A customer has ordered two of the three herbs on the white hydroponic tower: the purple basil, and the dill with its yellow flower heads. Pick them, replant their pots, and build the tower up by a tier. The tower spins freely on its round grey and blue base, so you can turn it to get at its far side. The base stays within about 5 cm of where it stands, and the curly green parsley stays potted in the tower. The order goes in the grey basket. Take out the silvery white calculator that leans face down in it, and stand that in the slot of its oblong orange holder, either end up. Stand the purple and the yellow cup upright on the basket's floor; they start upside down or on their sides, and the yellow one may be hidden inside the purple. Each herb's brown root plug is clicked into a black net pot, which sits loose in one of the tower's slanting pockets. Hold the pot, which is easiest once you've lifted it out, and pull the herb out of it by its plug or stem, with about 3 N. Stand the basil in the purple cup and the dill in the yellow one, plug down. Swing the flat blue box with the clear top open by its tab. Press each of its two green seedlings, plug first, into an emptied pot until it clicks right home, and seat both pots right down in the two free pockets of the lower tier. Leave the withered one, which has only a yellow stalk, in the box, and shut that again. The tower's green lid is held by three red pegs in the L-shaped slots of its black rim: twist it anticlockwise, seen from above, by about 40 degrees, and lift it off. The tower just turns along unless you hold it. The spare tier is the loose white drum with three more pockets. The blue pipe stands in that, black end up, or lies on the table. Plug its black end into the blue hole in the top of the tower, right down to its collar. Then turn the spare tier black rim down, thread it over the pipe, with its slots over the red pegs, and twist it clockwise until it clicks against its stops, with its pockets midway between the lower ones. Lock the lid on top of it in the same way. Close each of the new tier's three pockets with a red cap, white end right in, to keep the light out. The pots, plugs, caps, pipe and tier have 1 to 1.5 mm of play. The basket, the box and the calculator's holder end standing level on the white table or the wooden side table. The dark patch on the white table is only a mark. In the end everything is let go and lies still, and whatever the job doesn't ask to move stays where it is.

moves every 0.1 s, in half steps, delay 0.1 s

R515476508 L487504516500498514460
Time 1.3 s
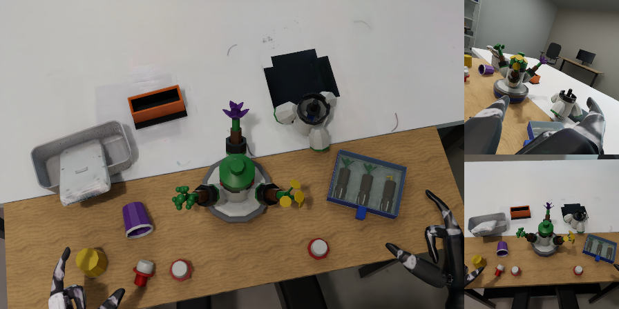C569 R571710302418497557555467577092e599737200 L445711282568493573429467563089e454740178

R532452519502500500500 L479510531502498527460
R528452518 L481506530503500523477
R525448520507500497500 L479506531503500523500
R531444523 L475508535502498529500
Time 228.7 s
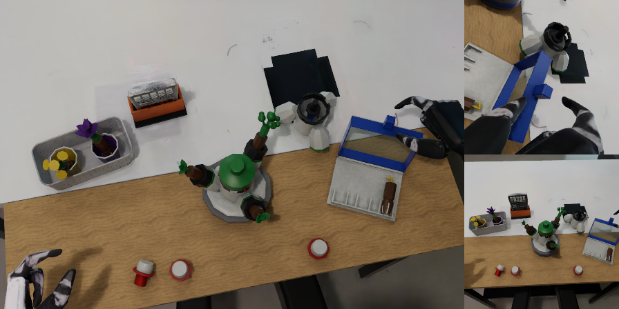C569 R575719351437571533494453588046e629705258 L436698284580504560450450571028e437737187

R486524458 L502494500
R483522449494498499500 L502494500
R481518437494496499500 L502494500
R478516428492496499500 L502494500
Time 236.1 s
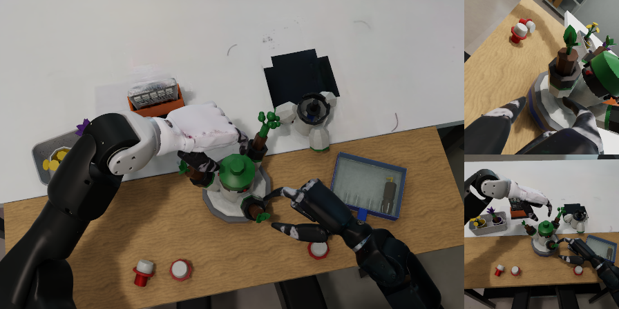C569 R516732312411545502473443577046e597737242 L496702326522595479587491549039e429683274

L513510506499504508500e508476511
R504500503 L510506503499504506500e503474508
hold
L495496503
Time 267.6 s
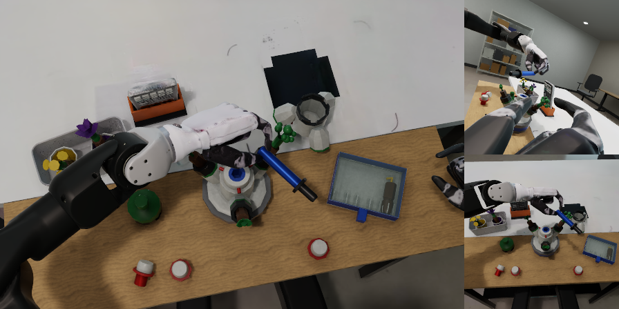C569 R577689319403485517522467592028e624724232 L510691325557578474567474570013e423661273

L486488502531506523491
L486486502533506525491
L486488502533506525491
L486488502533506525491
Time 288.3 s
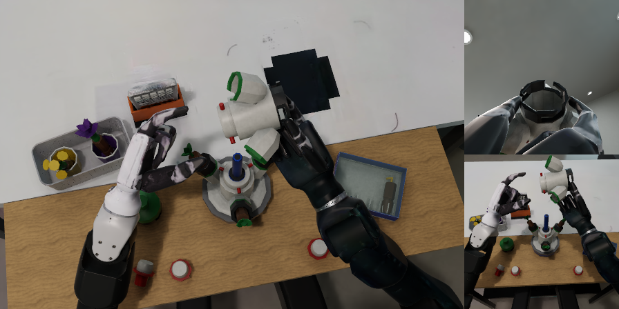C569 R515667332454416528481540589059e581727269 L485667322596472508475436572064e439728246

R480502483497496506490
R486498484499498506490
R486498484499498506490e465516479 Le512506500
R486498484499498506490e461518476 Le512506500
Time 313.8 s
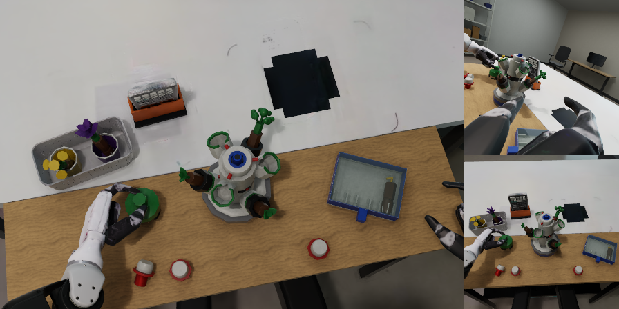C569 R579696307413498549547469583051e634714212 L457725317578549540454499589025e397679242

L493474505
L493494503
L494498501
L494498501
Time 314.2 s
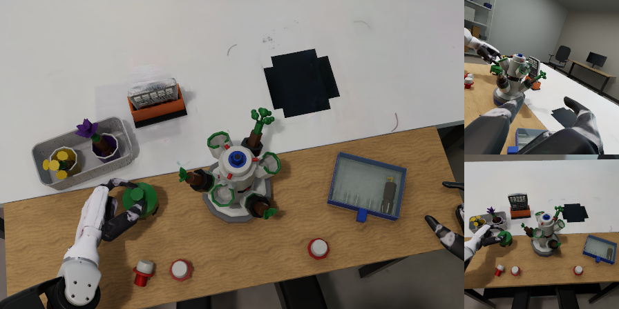C569 R579696307413498549547469583051e634714212 L457723317577549541454498589025e396674241

L494500499
L494500499
L494500501
L494500499
L494500499
L494500501
L494500499
L494500499
L486458500502514500490
L480416501502528500490
L474386510506532503490
L481378517508532503490
L505386519510534501490
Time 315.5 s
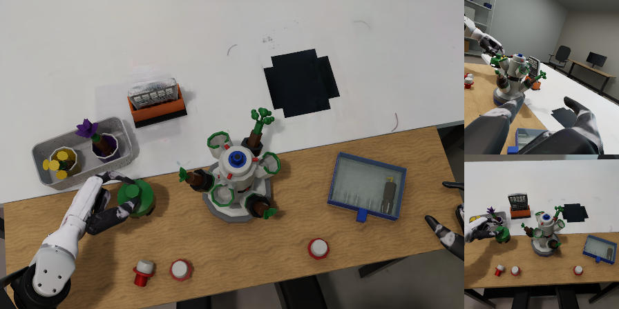C569 R579696307413498549547469583051e634714212 L457706316586548517481500598025e394663238

L521392521510534501490
L543404523508536501490
L559408525506536501490
L569426524506532499490
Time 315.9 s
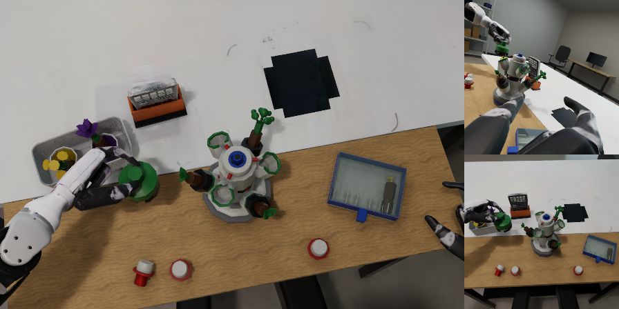C569 R579696307413498549547469583051e634714212 L463692318588548499502499600025e395656240

L571440523506528499490
L568454518504526501490e535474554
L572460517502524500490e539474554
L576462517502522500490
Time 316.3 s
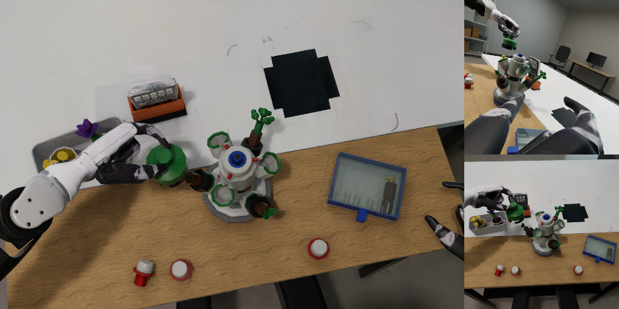C569 R579696307413498549547469583051e634714212 L476683322587547484520496598025e401652250

L578466518502522498490
L551478512502514498490
L547488509502512500490
L547490511500512500490
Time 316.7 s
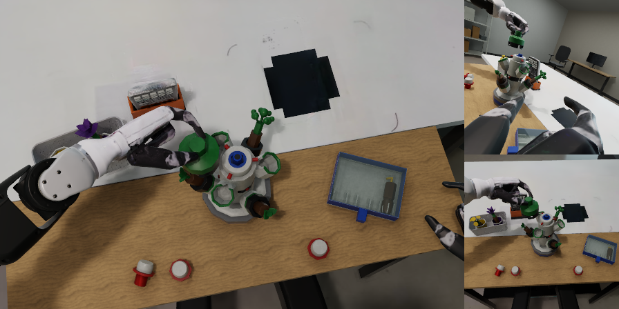C569 R579696307413498549547469583051e634714212 L488679324584547474532496595025e408650259

L551490510500512500490
L545490509502510500490
L531490507502508500490
L523498505
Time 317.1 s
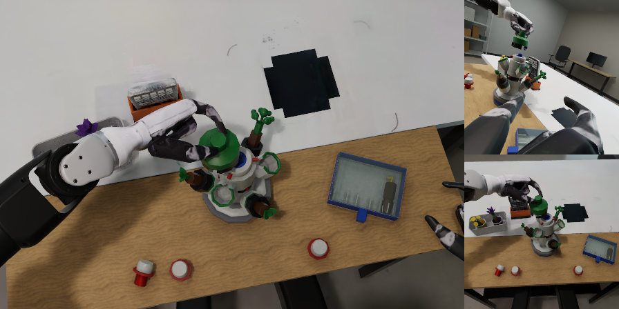C569 R579696307413498549547469583051e634714212 L495678325582547468538496592025e412651263

L519504505500504500490
L516510502
L514510504500502500490
L514512504
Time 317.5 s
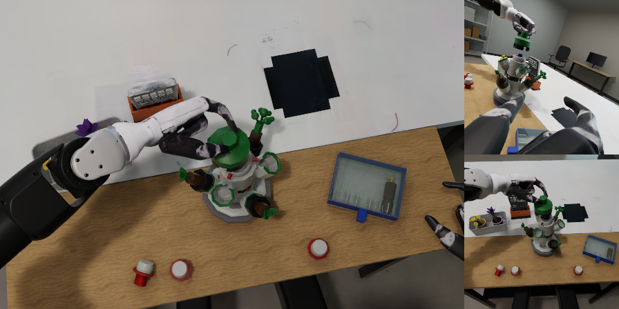C569 R579696307413498549547469583051e634714212 L498679325581548467540495592025e414651266

L512512504500502500490
L512512504
L506508503e509496505
L502506502
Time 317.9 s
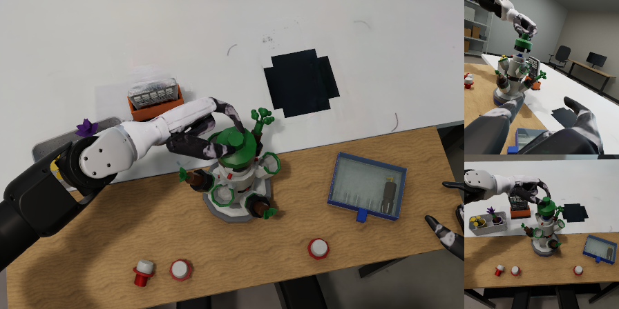C569 R579696307413498549547469583051e634714212 L500680326581547466542495591025e416652267

L497504504
L499498504
L500496502
hold
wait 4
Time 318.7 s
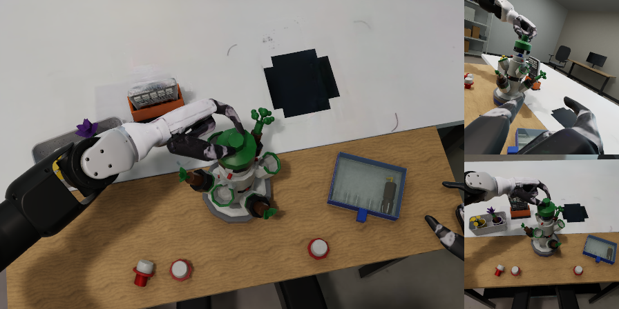C569 R579696307413498549547469583051e634714212 L500681326581547466541495591025e416651267

hold
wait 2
R476510515503498494500 L502506500500504500490
R453522531503494490500 L502510500
R441520544505492491500 L504514501500506502490
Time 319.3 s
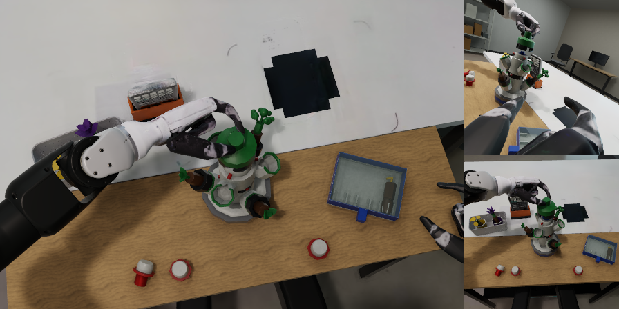C569 R575700309412502547544467584051e633716216 L500681326581547466542494591025e416651267

R441514546508494489500 L504516499
R437512545508492489500 L502518498
R437512545507492491500 L503518496
R436514547507492491500 L500518498
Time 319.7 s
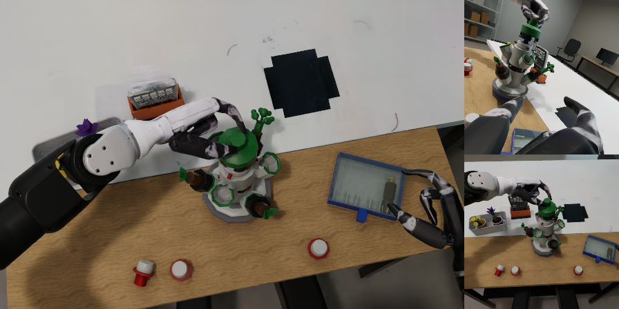C569 R564705316410509543537461584051e628721227 L500683326580548464543495590025e417652268

R436514547507492491500e471514573 L502516498
R437514545505492491500e469510570 L502516498
R438512548508494489500 L500516498
R436512547508492489500 L500516498
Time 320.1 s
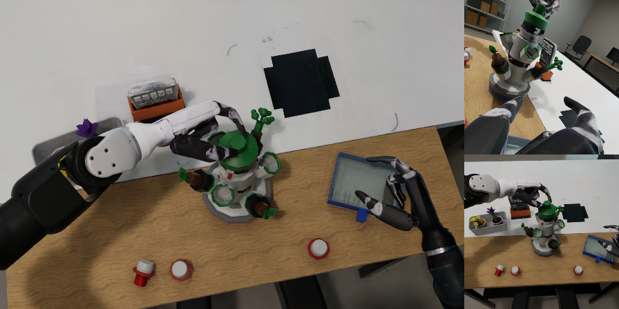C569 R553710324409515540530455584051e622724238 L501685326580548464544495590025e417654268

R433516545505492491500 L500516498
R435512545507492491500 L502516498
R433512545507492491500 L500518498
R433514545505492491500 L500522500
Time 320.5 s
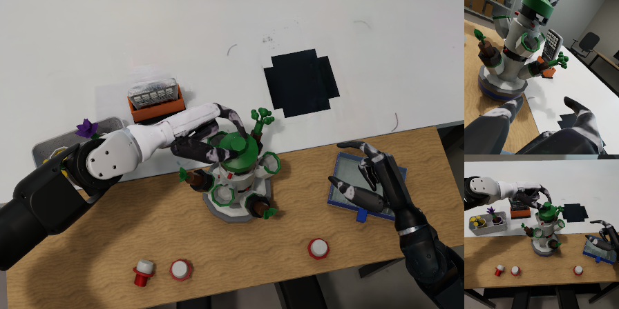C569 R541717333409522535521451585051e614725250 L501686326580548464544494590025e417655268

R431514544505490491500 L500526500
R431512542507490491500 L500528500
R438508539507492491500 L500532500
R453502528505494495500 L500532500
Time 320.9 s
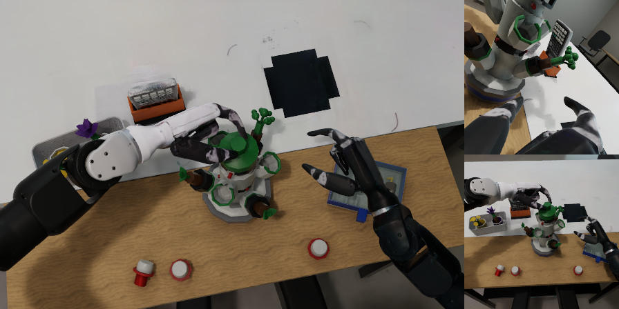C569 R530721340409528532513447584051e607726258 L501686326581547464544492589025e417655268

R460500522503496496500 L500532500
R465504521503496494500 L500528500
R467506519503496494500 L498526500
R471502516 L498526500
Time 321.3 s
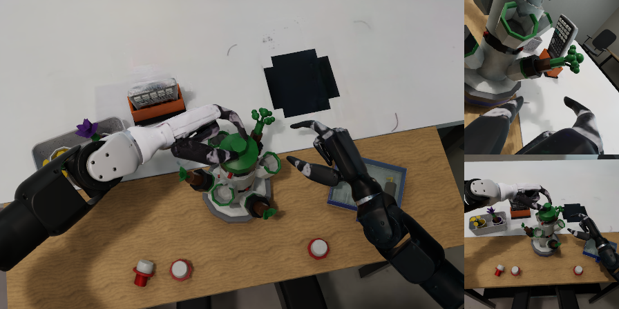C569 R525723343410531531510446584051e602725262 L501686326581547464544493589025e417656268

R476500513502496498500 L498526500
R478500509 L498526500
R482500510503498496500 L498524500
R480500509 L498524500
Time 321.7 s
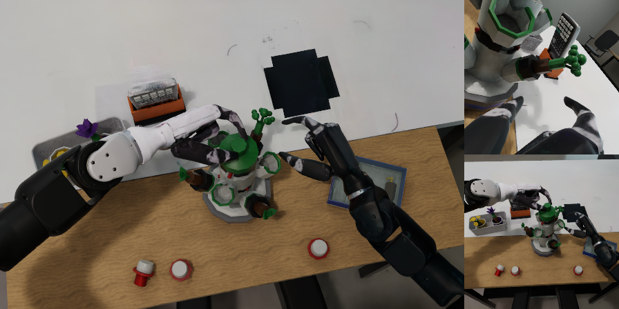C569 R522724345410532530508445583051e599725265 L501687326581547464544493589025e417656268

R480500509502496498500 L498524500
R485500508 L498524500
R489498504 L498524500
R493498503 L500512500
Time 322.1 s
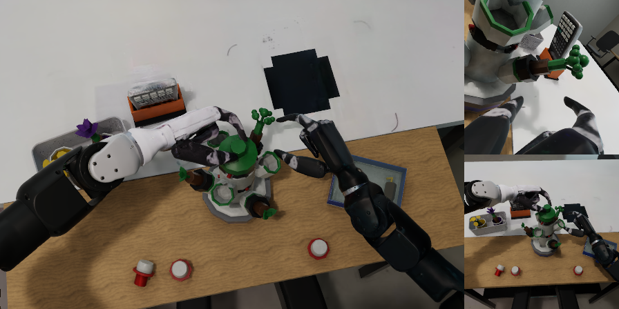C569 R520724346410532529507444583051e598724266 L501690326580548464544494590025e417656269

R494498501
R496498499
R496498499
R496498499
R496498499
R496498499
R496498499
R496498499
R496498499
R496498499
R496498499
R496498499
hold
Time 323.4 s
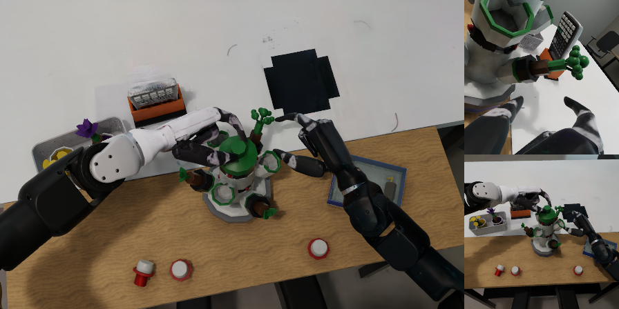C569 R520724346410532529506444583051e597724267 L501690326580548464544494590025e417657269

hold
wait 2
R493500493
R484502484
R479502479
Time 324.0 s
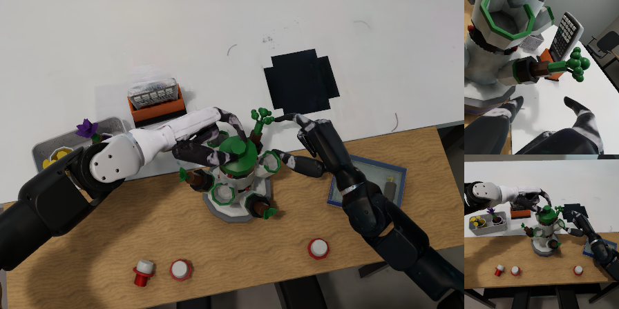C569 R518724345410533528505444583051e597725266 L501690326580548464544494590025e417657269

R479504479
R482506483
R484506486
R487504492
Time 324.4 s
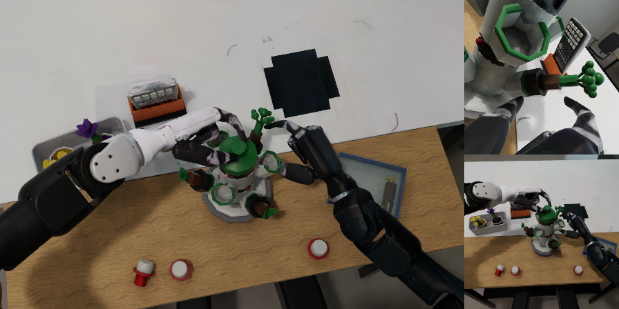C569 R514724342410533528505444583051e595726266 L501690326580548464544494590025e417657269

R488502496
R491502505 L500500500500504500490
R491500509 L500500500500508500490
R488502510 L500500500500510500490
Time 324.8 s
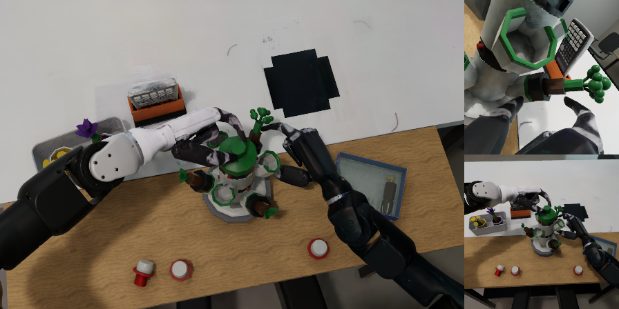C569 R512725342410533528506444583051e593726266 L501690326579548461547495588025e418657269

R486500512 L500500502500510500490
R484498512 L502500502502510500490
R484498510 L502500500502510500490
R483496508 L500500502500510500490
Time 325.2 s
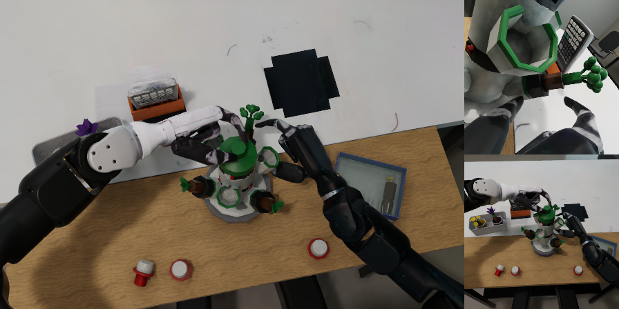C569 R510725344410533528506445583051e591726268 L501690326576548456552495585025e420658271

R483496508 L500500502500510500490
R481496507 L500500502500510498490
R481496505 L500500502500510498490e507520507
R487496504 Le504520503
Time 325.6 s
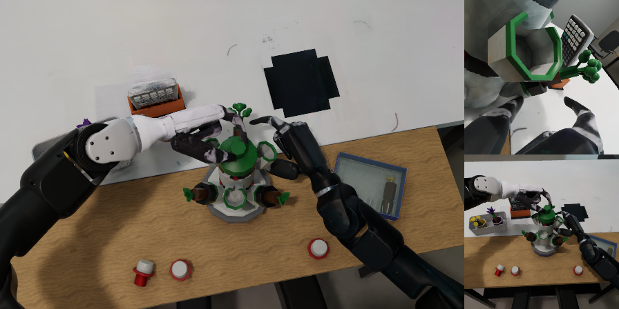C569 R508725346410533528506445583051e588726269 L501690326572548450559495581024e421659272

R488496502 L502500502500504498490
R485496504 L502500502500506500490
R488496502
R490494499
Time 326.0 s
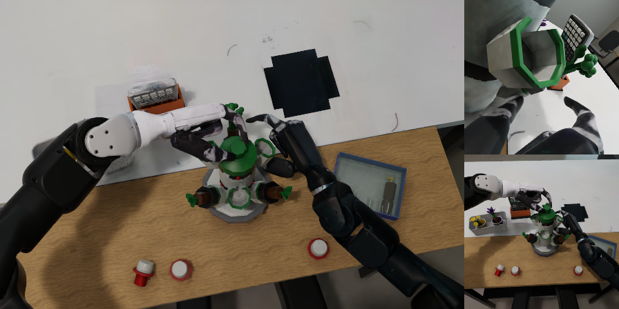C569 R506726347410533529506445583051e587725270 L501690326571548448561495579024e422661273

R492494497 Le500512500
R492494497 Le498512500
R492494497
R492494497
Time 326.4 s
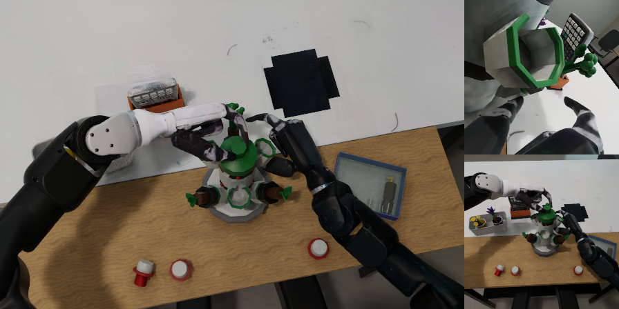C569 R506726347410533529506445583051e587725270 L501690326570548448562495579024e423662273

R492494497
R492494497
R492496497
R492496497
R492496497
R492496497
R492494497
R492494497
R511500508500498500500
R530502517498498498500 L500500502
R550506517493492493500 L500500500500500500522
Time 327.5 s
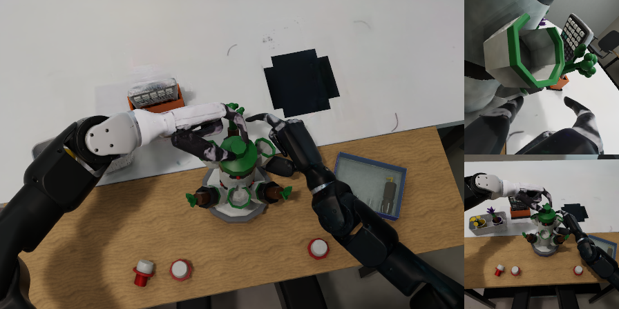C569 R506726347409533527505445583051e588724270 L501690326570548448562495579024e423663273

R564512516490488488500 L498500502500500500522
R581516502487486480500 L480484511500498500517
R585518488483482475500 L464464523500498498505
R583514470483482475500 L455454520507492495500e480498487
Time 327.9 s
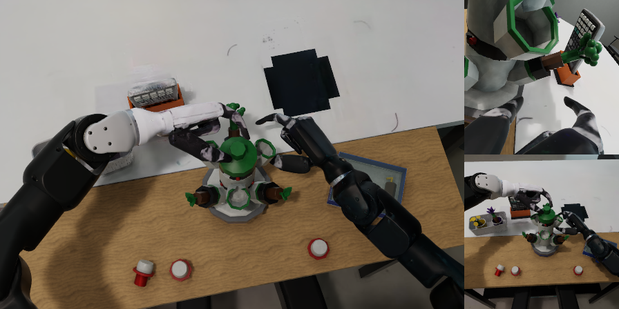C569 R516728344411545508485456588051e599719272 L496690328570549448561497580038e422663272

R581514461484482473500 L454454513511488494500e463502474
R565512467489488480500 L461462502509490491500
R562514465488490482500 L460484494509484491500
R560516452487488482500 L460492482511480492500
